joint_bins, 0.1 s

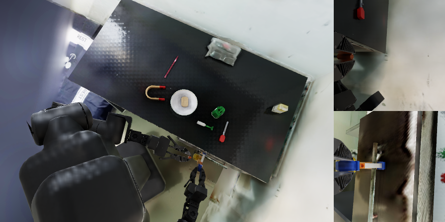R joints 35 -36 6 -136 -15 36 12, 316 -157 -110, 62 48 -62, 61 -79 0, 18. L joints 28 29 -31 -148 2 27 -9, 287 -52 65, 63 -76 -18, -77 -64 0, 10. Camera 228 19 808, 11 19 -98, 87 -49 0

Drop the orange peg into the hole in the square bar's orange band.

128 128 128 128 128 128 128 0 123 124 123 141 125 121 129 0
